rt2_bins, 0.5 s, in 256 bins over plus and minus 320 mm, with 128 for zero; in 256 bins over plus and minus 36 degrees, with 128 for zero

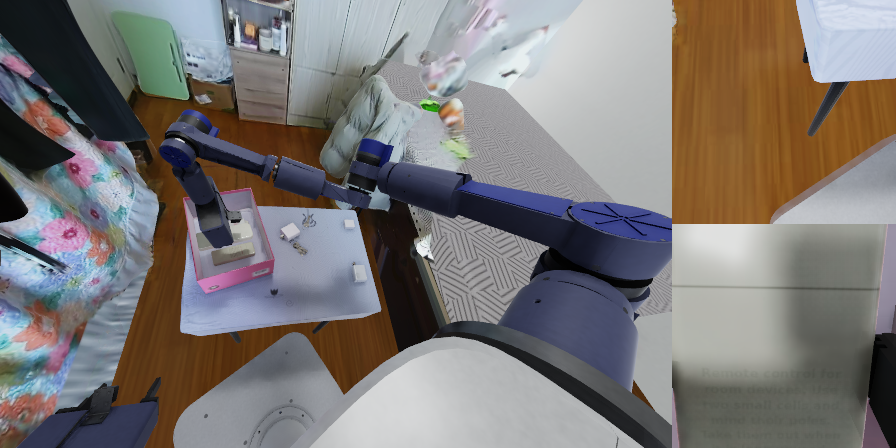R 564 -124 149, -4 -13 -99, -98 22 1, 52. L 346 160 117, 54 -34 -77, -53 -85 1, 82. Base. Head -40 62. Camera 205 -47 746, 31 -51 -80, -59 -76 25

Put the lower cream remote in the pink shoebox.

0 129 127 121 127 127 126 126 128 128 128 128 128 128 0 128 128 128 128 128
